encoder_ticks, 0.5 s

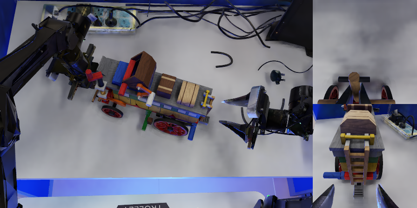R joints -19 85 44 -46 -73 -90, 266 -223 136, 31 90 -32, 94 -33 0, 56. L joints -18 124 100 -64 14 -88, 388 132 49, -9 -24 -97, 94 -33 0, 10. Camera -4 10 856, 38 -7 -92, -4 -100 6
1829,3018,2547,1520,1221,1020,56,1842,3454,3184,1315,2207,1042,10

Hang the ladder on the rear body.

1829,3019,2547,1515,1212,1020,56,1842,3454,3184,1314,2206,1042,23
